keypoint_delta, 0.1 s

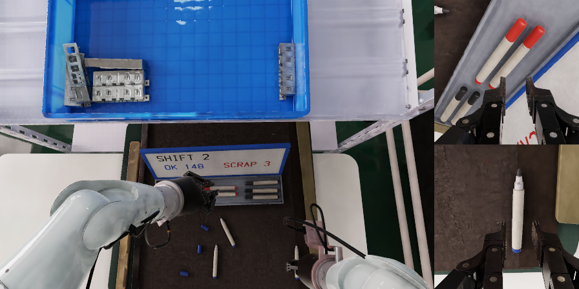R 190 798 -152, -1 100 -9, 100 1 -4, 23. L -45 755 49, 33 94 13, -52 6 85, 18. Camera 871, -4 97 22, 100 5 0

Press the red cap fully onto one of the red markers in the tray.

R500500500496500500505500499 L500504500508498498494502501
